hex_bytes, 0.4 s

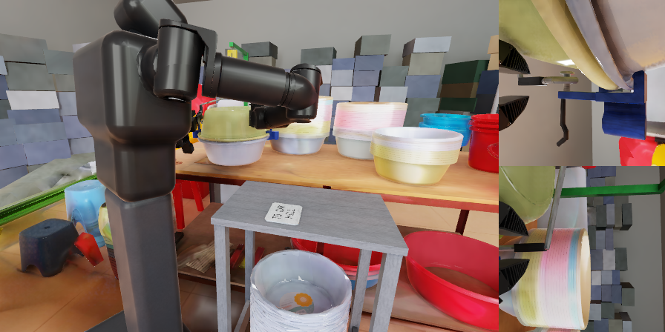R 80 66 1182, 22 -2 98, 98 1 -22, 26. L -262 88 1260, 21 -37 90, -98 -2 22, 25. Camera 360, 0 28 96, 100 0 0

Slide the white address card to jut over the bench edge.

801802799800800800B9B7FF7FD791800800800B83
